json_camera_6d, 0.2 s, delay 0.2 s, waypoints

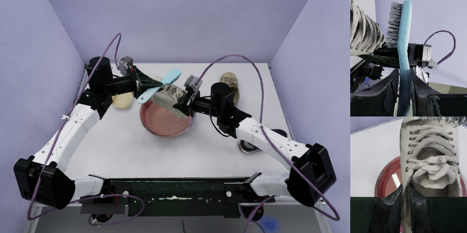R 4 -48 736, -89 -26 36, 42 -76 50, 7. L -58 -109 648, 90 -27 35, 15 -57 -81, 16. Camera 849, 0 -50 -86
{"right": {"position": [0.004, -0.048, 0.736], "rotation": [-0.146, -0.598, -0.788, 0.424, -0.757, 0.496], "gripper": 0.007}, "left": {"position": [-0.058, -0.109, 0.648], "rotation": [-0.416, -0.774, 0.477, 0.146, -0.575, -0.805], "gripper": 0.016}}

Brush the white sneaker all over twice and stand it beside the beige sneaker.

{"right": {"position": [0.006, -0.052, 0.741], "rotation": [-0.228, -0.435, -0.871, 0.385, -0.862, 0.330], "gripper": 0.000}, "left": {"position": [-0.098, -0.154, 0.680], "rotation": [-0.524, -0.764, 0.377, 0.220, -0.549, -0.807], "gripper": 0.000}}
